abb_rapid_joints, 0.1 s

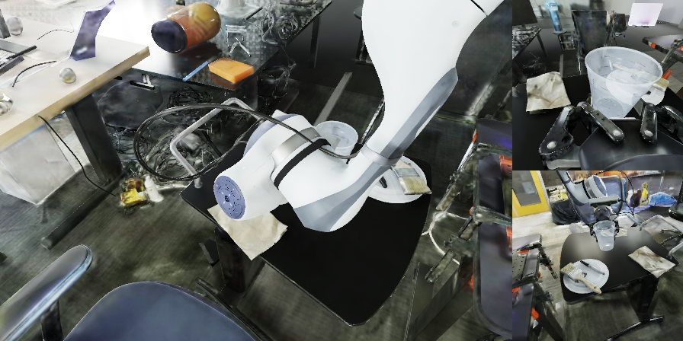R joints 28 57 -3 -92 -42 93 -25, 500 38 81, -24 -88 -40, -97 26 0, 77. Camera 406 595 566, 33 -65 -69, -90 -44 -2
MoveAbsJ [27.8,56.8,-2.5,-91.8,-42.3,93.1,-24.8], vmax, fine, tool0;
g_MoveTo 76.6;

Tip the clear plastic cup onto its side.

MoveAbsJ [24.6,47.7,-0.8,-101.5,-41.6,103.7,-27.9], vmax, fine, tool0;
g_MoveTo 36.8;
